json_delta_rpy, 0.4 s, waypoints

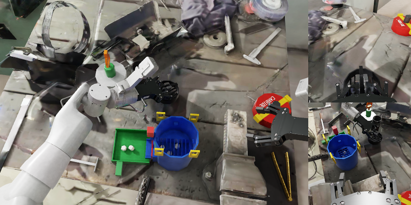R 466 -114 272, 25 78 -57, 95 -31 0, 71. L 642 122 89, 56 -71 -43, -78 -62 0, 8. Camera 169 87 879, 46 7 -89, 16 -99 0

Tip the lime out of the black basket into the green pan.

{"right": {"position": {"x": 0.1, "y": -0.1, "z": -0.1}}, "left": {"position": {"x": 35.6, "y": -33.3, "z": -7.0}, "rotation": {"roll": -0.4, "pitch": -0.1, "yaw": 2.7}, "grip": 0.00}}
